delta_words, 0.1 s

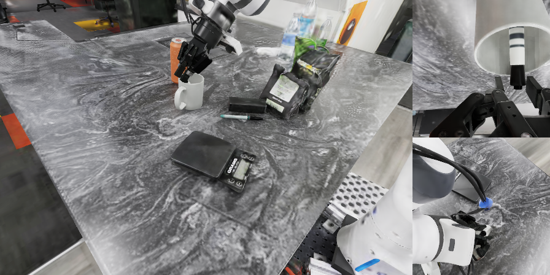R -55 306 638, -51 79 -34, 55 0 -83, 33. Camera 420, 4 65 76, 100 -6 0

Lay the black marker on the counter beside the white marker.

R right 1 up 1 near 4 cw 1 close 1
